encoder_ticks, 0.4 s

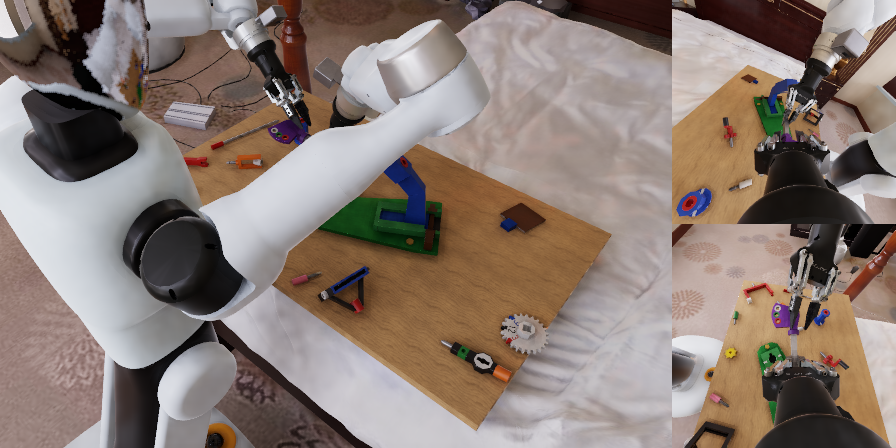R joints -121 -72 81 89 77 -19 -34, 505 89 259, 9 48 -88, 98 12 16, 14. L joints -46 -33 83 -80 -70 29 68, 502 150 309, -6 -76 -65, -92 -22 34, 35. Camera -198 -616 1003, 52 49 -70, 69 -72 0
672,1226,2968,3066,2928,1827,1665,14,1529,1670,2996,1138,1246,2374,2824,35

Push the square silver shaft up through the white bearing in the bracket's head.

672,1226,2968,3066,2928,1827,1665,0,1503,1682,3005,1164,1263,2376,2868,36
